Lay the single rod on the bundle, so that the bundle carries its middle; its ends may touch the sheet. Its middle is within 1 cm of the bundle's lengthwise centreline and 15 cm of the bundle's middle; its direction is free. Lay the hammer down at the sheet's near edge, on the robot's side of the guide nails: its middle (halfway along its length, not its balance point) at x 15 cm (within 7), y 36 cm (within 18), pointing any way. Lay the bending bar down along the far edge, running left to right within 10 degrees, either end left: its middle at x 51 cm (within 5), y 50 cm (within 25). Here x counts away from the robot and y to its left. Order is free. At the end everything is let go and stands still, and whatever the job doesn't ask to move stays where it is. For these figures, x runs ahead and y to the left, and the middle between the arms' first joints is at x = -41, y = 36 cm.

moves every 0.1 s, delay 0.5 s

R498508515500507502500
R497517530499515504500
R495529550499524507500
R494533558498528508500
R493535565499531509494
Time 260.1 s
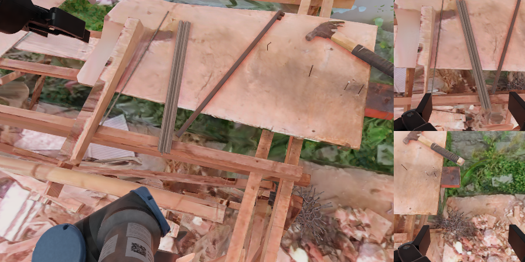C563 R616592301513588546596501472087 L429594351515589543596499471087

R492535565498531508494
R493536565499531508492
R492536565498531508500
R493536565499532509500
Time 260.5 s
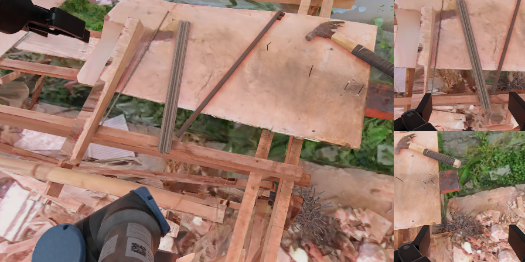C563 R615599313516589542588506453087 L429594351515589543596499471087

R492536565499532509500
R492537565499531509500
R493537565498531509500
R493537565498531509494
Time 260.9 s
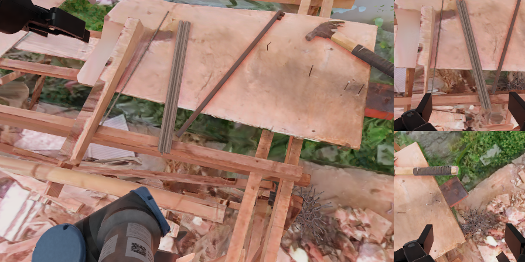C563 R611612336521592532562512423080 L429594351515589543596499471087

R493537564498532509494
R493537564499532509492
R494537564498532509500
R493538564498531508500
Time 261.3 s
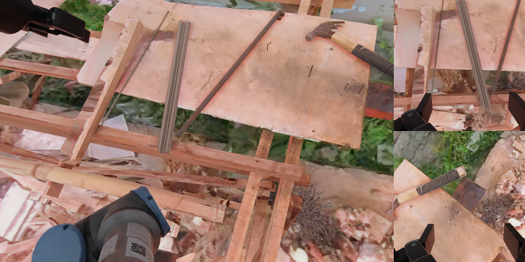C563 R607625360521595522525516405079 L429594351515589543596499471087

R493537564498531508500
R493538564499531509495
R493537564499532509495
R493541562498530509493
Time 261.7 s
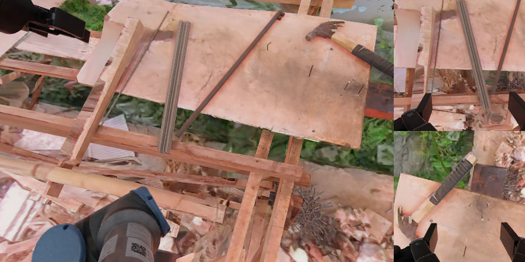C563 R603638383517598511484514402072 L429594351515589543596499471087

R494543559498529508500
R497549541499520506500
R498551526499513503500
R500548509499505501500
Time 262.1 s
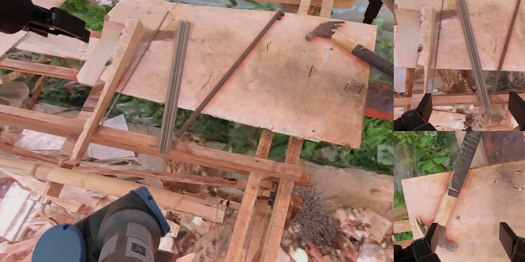C563 R600651406509600504447508416068 L429594351515589543596499471087

R500542504
R501525499
R501513499
R501503500
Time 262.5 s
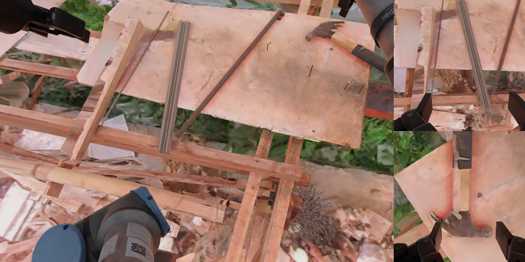C563 R597667425501600501423501437064 L429594351515589543596499471087

R501502500
hold
hold
hold
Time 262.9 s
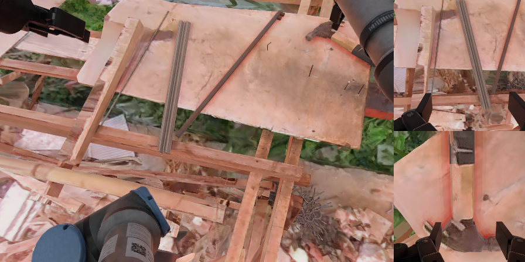C563 R596679427500600500421500439064 L429594351515589543596499471087

hold
R501514501
R502527501
R503536501
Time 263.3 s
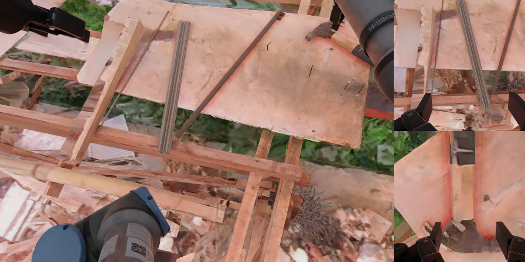C563 R596680427500600500421500439064 L429594351515589543596499471087

R504535501
R503528501
R502523501
R501512500500500500460
R501506500500500500460
R500501499500500500460
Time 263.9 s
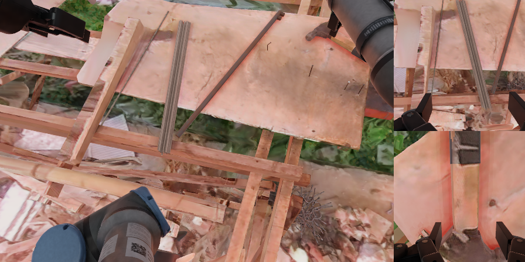C563 R597689427500600500420500439064 L429594351515589543596499471087

R500500500500500500460
R500501500500500500468
R500501500500499500468
R500497500500499500468
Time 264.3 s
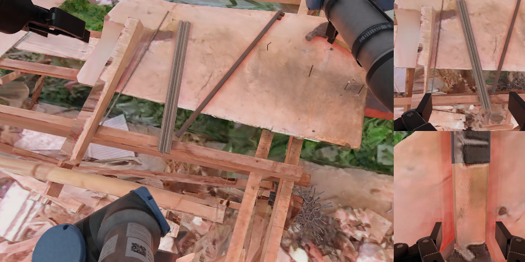C563 R598696428500600500420500439054 L429594351515589543596499471087

R500493500
R500474499
R500456501
R500443502
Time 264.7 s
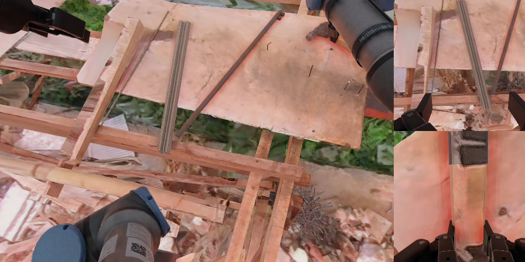C563 R598696428500600500420500439031 L429594351515589543596499471087

R500445502
R500464501
R500480502
R500494501
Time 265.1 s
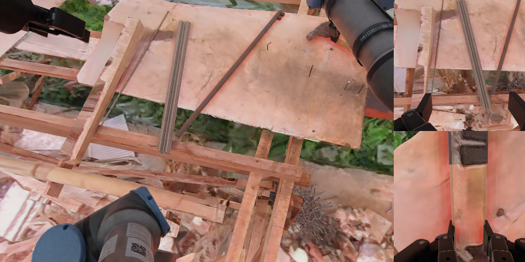C563 R598692427500600499421499439031 L429594351515589543596499471087

R500495501
R500496501
R500495501
R500496501
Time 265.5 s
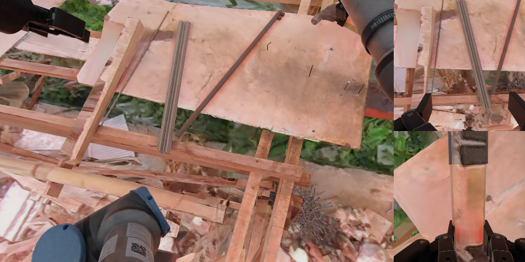C563 R598678427500600499421499439031 L429594351515589543596499471087

R500497501
hold
hold
hold
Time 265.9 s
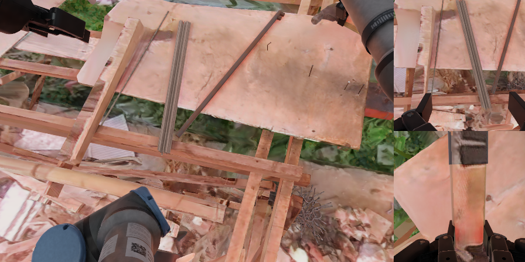C563 R598677427500600499421499439031 L429594351515589543596499471087

hold
R488501491500497500490
R476501482500494500490
R458500469500490500490
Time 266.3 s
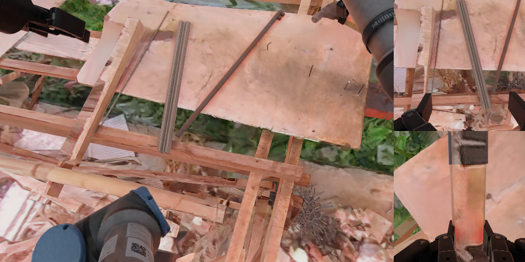C563 R598676428500600500421500439031 L429594351515589543596499471087

R449497466501488500490
R443498460500486500490
R442497461500485500490
R442498460500485500490
R442498460501485500490
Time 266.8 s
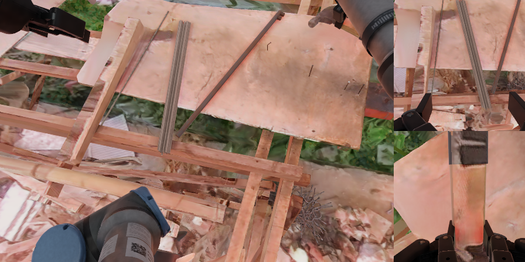C563 R593677423500600500424500435031 L429594351515589543596499471087

R443498459501486500490
R443498459500486500490
R443499459500486500490
R442499459500485500490
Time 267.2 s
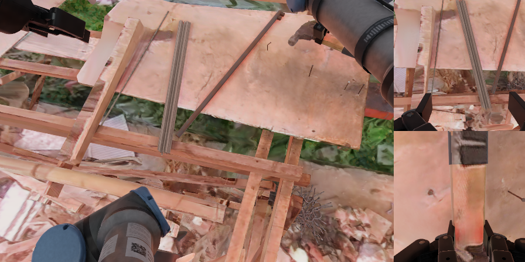C563 R574676409500600499436500423031 L429594351515589543596499471087

R443499460500485500490
R443499461500486500490
R454512468500488500490
R463525474501491500490
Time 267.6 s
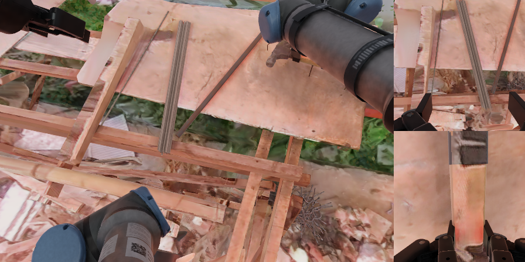C563 R554676393500600500451500413031 L429594351515589543596499471087

R482535487500495500490
R491538493
R499533499
R500528499
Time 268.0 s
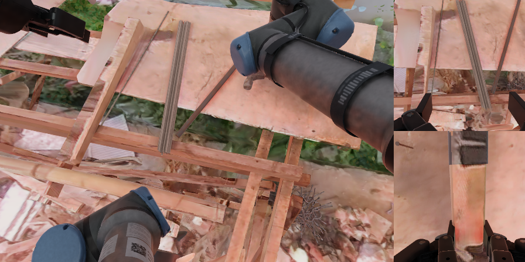C563 R535676378500600500467500406031 L429594351515589543596499471087

R500520500
R500515499
R500510499
R500509499
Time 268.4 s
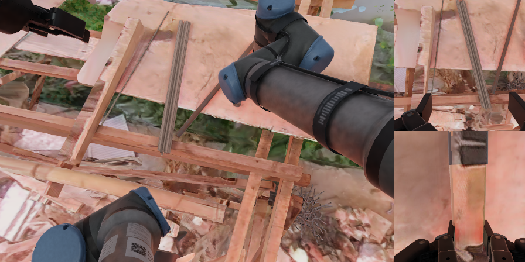C563 R528687373500600500473500404031 L429594351515589543596499471087

R500506499
R500504499
R500502499
hold
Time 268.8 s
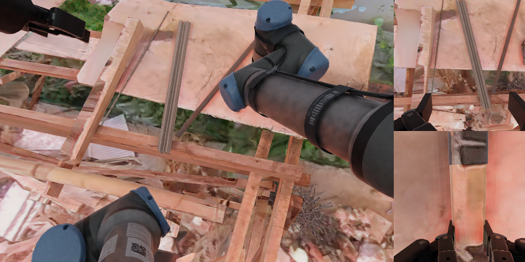C563 R528694373500600500473500404031 L429594351515589543596499471087

hold
hold
hold
hold
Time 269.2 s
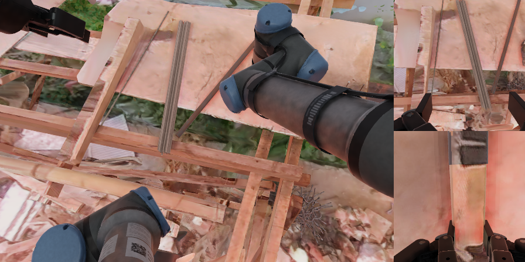C563 R528695373500600500473500404031 L429594351515589543596499471087

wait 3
R500500500500500500530 L502509514498500501495
R500499500500500500530 L503517528497501501495
R500499500500500500530 L506529548494501502489
R500499500500500500522 L507534556494502503493
R500484500500500500510 L509538563493502503486
R500470500 L508538563493502503492
R500448500 L508538563492501503485
R501438500 L508538563492501504493
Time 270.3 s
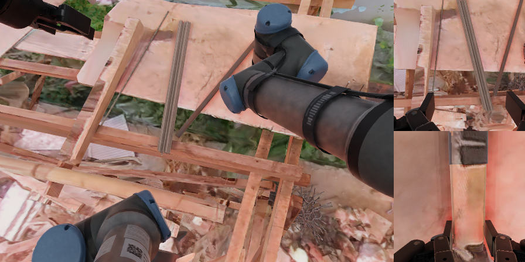C563 R528695373500600500473500404045 L430598358514590541595499470082

R509432495 L508538563493502503486
R518434490 L508538563493502503492
R533443480501500500511 L508539563493502503485
R541449475501500500511 L509539564492501504492
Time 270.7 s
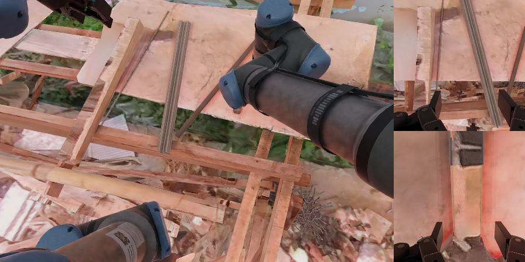C563 R528689372500600499473500404061 L431611380512594533595499468068

R548460470500500500516 L508539564492502503486
R549463470500500500506 L509538563492502503492
R545470472500500500511 L508539562493502503486
R540472475500500500506 L509539563493501503492
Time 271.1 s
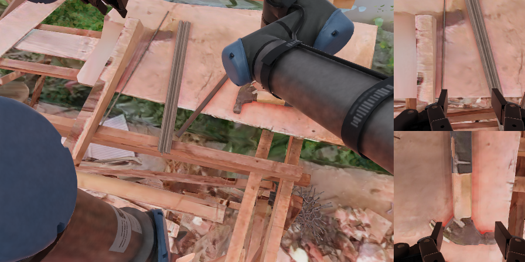C563 R531669371500600499473500404061 L433624400509597525594500467053

R532478480500500500509 L508541562493501503485
R528480482 L508541561492502503492
R516489489 L507549553493502503488
R508495495 L506556547494501503500
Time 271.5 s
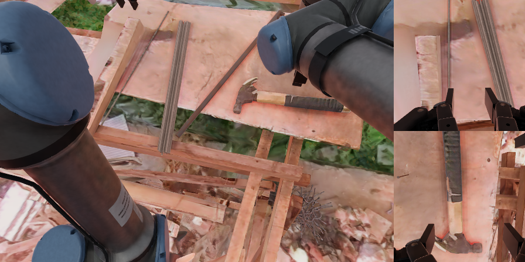C563 R549651360500600500473500404078 L435639426505599514593500464038

L505564529497501502494
L503566518
L502561505
L501555502
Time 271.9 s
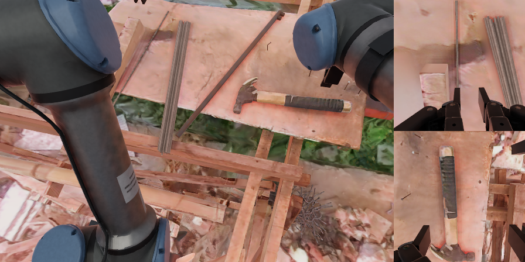C563 R560643354500600500473500404087 L437653449502600504593500463023

L501544499
L501538499
L501521499
L501510499
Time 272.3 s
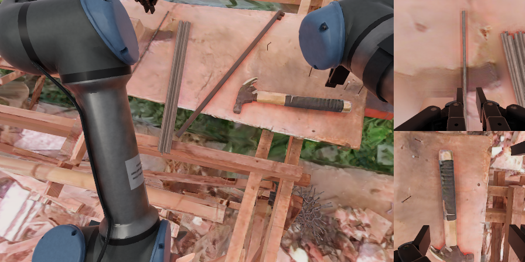C563 R561643353500600500473500404087 L438675459500600501592501462017

L501502500
hold
hold
hold
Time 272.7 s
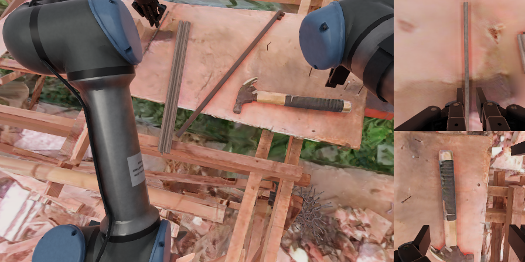C563 R561643353500600500473500404087 L438690460500600501592501462017

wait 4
L500505500499500500500
L499510501
L499513502
L498512502
L498509501
L498506501
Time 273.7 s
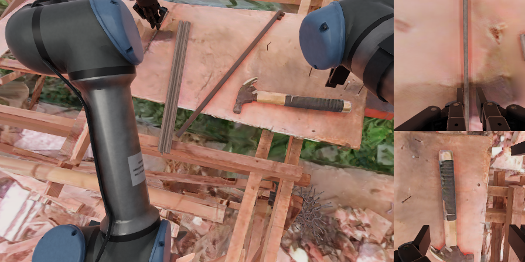C563 R562643353500600500473500404087 L438692460500600500592500462017

L499504500499499500482
L499503500499499500482
L499503499499499500483
L499503499500500500494
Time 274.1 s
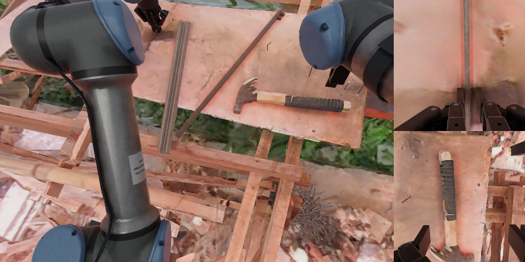C563 R562643353500600500473500404087 L438696460500600500592500461017

L499503499500500500494
L499503498500500500494
L500500500
L500500500
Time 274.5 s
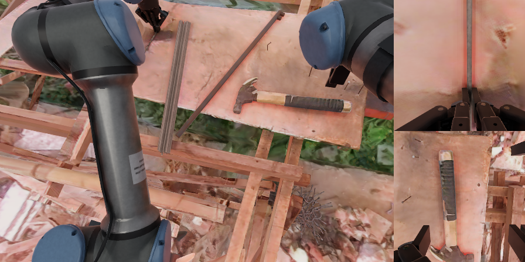C563 R562643353500600500473500404087 L438697460500600499592500462006

L500500499
L500498500
hold
hold
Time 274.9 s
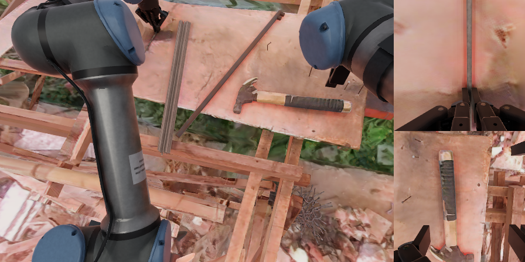C563 R562643353500600500473500404087 L438697460500600500592500462006

hold
hold
L508490494500497500494
L515481487500495500494
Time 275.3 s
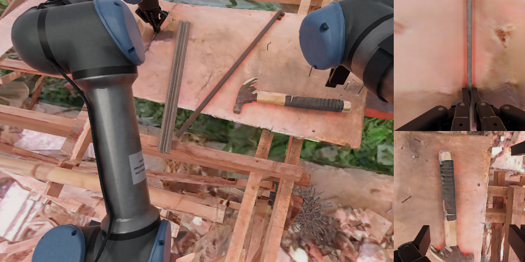C563 R562643353500600500473500404087 L438697460500600499592500462006

L527478477500491500494
L532481472501490500494
L536489469501488500494
L535494469501488500494
L532500473500489500494
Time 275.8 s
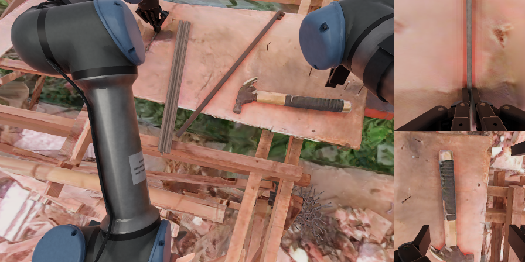C563 R562643353500600500473500404087 L440695459500600499593500464006

L528502476500490500494
L520505483500493500494
L515506486500495500494
L508504493
